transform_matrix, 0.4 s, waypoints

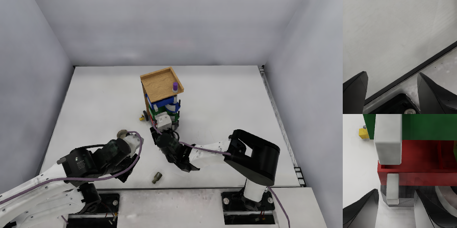R 288 49 85, 89 36 -29, 38 -92 2, 34. L 109 170 121, 40 -30 -87, -59 -81 0, 48. Camera -109 9 852, 53 -2 -85, -2 -100 1
right matrix: 0.261 0.380 0.888 0.288 0.128 -0.925 0.358 0.049 0.957 0.021 -0.290 0.085; gripper: 0.034
left matrix: 0.697 -0.593 0.403 0.109 -0.514 -0.805 -0.295 0.170 0.500 -0.002 -0.866 0.121; gripper: 0.048

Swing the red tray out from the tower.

right matrix: 0.243 0.380 0.893 0.290 0.110 -0.925 0.363 0.052 0.964 0.010 -0.267 0.098
left gripper: 0.049
